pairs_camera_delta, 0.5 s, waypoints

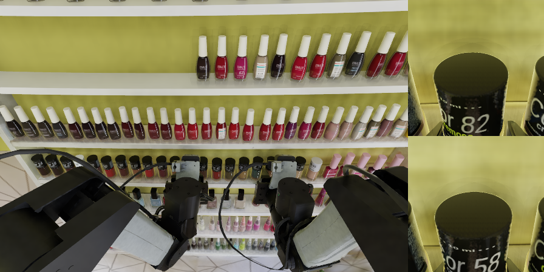R 180 98 636, 3 -50 87, 100 1 -3, 28. L -40 99 638, 2 -49 87, 100 1 -2, 33. Camera 505, -1 -77 -63

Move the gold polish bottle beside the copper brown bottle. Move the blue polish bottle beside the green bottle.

R: position x=-1 y=-11 z=-18 rotation rx=-0.6 ry=+0.3 rz=-0.4 grip=-8 | L: position x=+1 y=-8 z=-5 rotation rx=+0.2 ry=+0.4 rz=+0.2 grip=-13
